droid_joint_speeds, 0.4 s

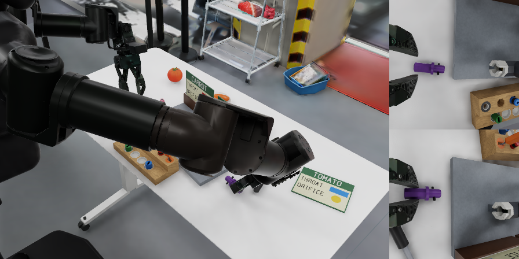R joints 102 -124 -64 -64 -43 -10 51, 453 -328 18, 2 52 -86, 99 -12 -5, 21. L joints -54 44 -63 -77 -1 19 -77, 477 212 53, -13 -35 -93, -99 12 10, 35. Camera -183 -805 890, 53 56 -64, 73 -69 1

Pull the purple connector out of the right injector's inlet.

[0.00, 0.00, 0.00, 0.01, 0.00, 0.00, 0.00, 1.00, 0.00, 0.00, 0.00, 0.00, 0.00, 0.00, 0.00, 0.62]
